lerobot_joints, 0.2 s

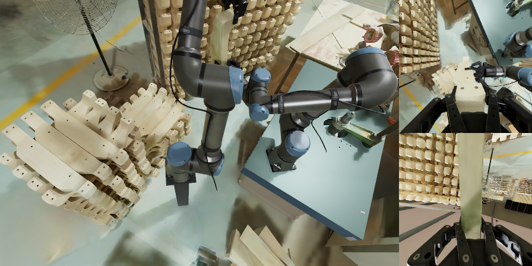R joints -14 -76 -125 -156 -37 -12, 442 41 365, 92 40 2, -39 91 -15, 43. L joints -107 -106 -30 -134 92 50, 443 27 591, -1 0 -100, -92 -39 1, 63. Camera -395 294 1096, 49 -11 -86, -12 -99 5
{"right_j1.pos": -14.4, "right_j2.pos": -76.0, "right_j3.pos": -124.5, "right_j4.pos": -155.6, "right_j5.pos": -37.5, "right_j6.pos": -11.8, "right_grip.pos": 49, "left_j1.pos": -106.6, "left_j2.pos": -106.3, "left_j3.pos": -30.0, "left_j4.pos": -134.2, "left_j5.pos": 91.6, "left_j6.pos": 50.4, "left_grip.pos": 72}

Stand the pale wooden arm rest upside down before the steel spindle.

{"right_j1.pos": -14.4, "right_j2.pos": -75.9, "right_j3.pos": -124.6, "right_j4.pos": -155.6, "right_j5.pos": -37.4, "right_j6.pos": -11.8, "right_grip.pos": 2, "left_j1.pos": -106.6, "left_j2.pos": -106.3, "left_j3.pos": -30.0, "left_j4.pos": -134.2, "left_j5.pos": 91.6, "left_j6.pos": 50.4, "left_grip.pos": 34}
